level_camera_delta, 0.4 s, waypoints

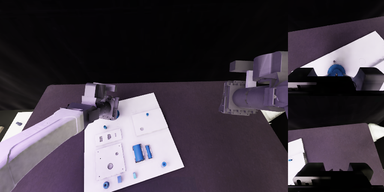R 280 396 216, 7 82 57, 99 -1 -11, 21. L -173 536 276, 11 80 59, 98 1 -19, 43. Camera 565, -2 81 58, 100 3 0

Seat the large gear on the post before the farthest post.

R500500500500500500499 L501495505503500499499
